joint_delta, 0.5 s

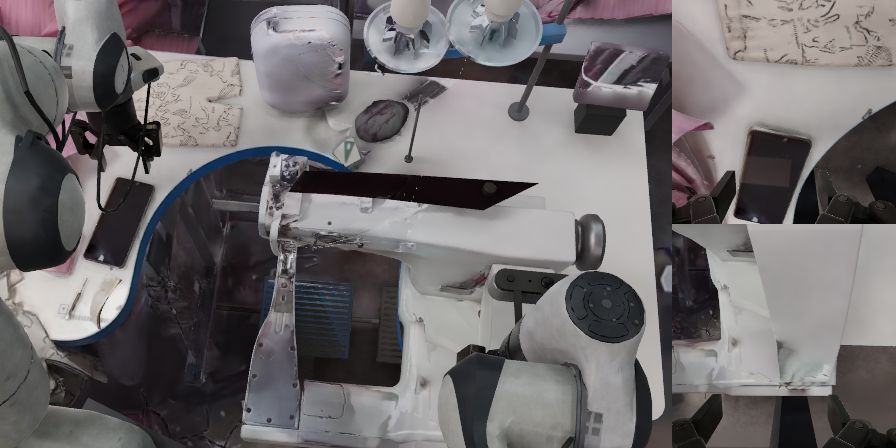R joints 17 -30 4 -155 3 124 -1, 337 -168 234, 0 0 -100, 33 -94 0, 87. L joints 18 20 7 -123 0 125 0, 437 526 75, -28 -8 -96, 41 -91 -4, 71. Camera 91 -32 1200, 33 15 -93, 42 -91 0

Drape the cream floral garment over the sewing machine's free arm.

R500500500500500500500501 L492485506476413578308470
